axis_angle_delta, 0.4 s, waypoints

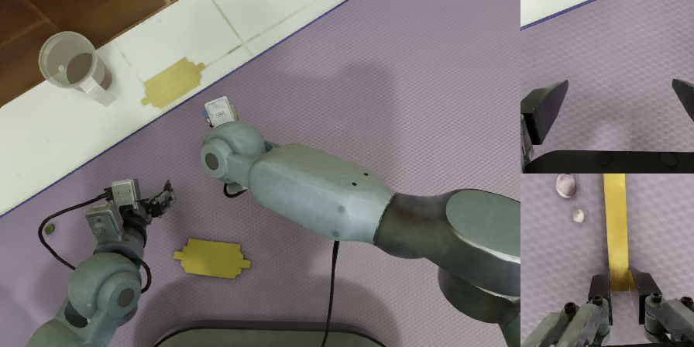R 447 81 16, 19 7 -98, 35 -94 0, 16. L 344 267 82, 52 9 -85, 17 -99 0, 90. Camera 321 -1 860, 6 3 -100, 0 -100 -3

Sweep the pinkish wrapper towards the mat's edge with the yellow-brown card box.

right position: 0.0 0.0 0.0; rotation: -0.90 -0.13 0.41 0.1; gripper: 3.6
left position: 0.0 0.0 0.0; rotation: 0.99 -0.12 0.03 0.1; gripper: 8.5
